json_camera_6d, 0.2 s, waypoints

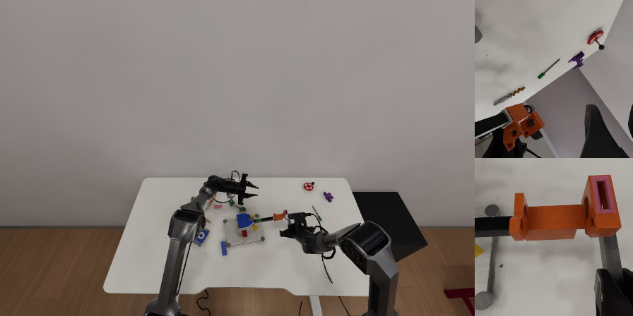R 243 311 963, -10 4 99, 99 -10 10, 10. L 86 160 1021, 87 20 45, 16 -98 13, 26. Camera 1019, -2 -67 -75
{"right": {"position": [0.243, 0.311, 0.963], "rotation": [-0.099, -0.995, 0.028, 0.990, -0.096, 0.101], "gripper": 0.010}, "left": {"position": [0.086, 0.160, 1.021], "rotation": [-0.463, 0.044, 0.885, 0.159, -0.978, 0.133], "gripper": 0.026}}

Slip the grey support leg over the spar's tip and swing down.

{"right": {"position": [0.235, 0.312, 0.964], "rotation": [-0.131, -0.991, 0.028, 0.985, -0.127, 0.117], "gripper": 0.000}, "left": {"position": [0.086, 0.160, 1.021], "rotation": [-0.462, 0.044, 0.886, 0.161, -0.978, 0.133], "gripper": 0.026}}
